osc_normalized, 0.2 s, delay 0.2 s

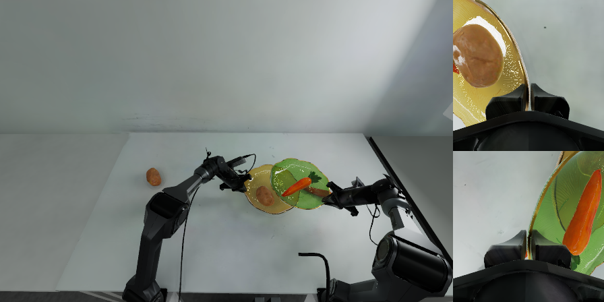R 306 -334 128, 34 39 -86, 56 65 51, 6. L 396 -21 68, 4 -53 -85, -3 85 -53, 5. Camera -89 42 851, 67 1 -74, 1 -100 -1

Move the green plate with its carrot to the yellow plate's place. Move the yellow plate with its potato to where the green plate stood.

[0.000, 0.000, 0.000, 0.000, 0.000, 0.000, 1.00, -0.006, 0.001, -0.052, 0.003, 0.003, -0.006, 1.00]
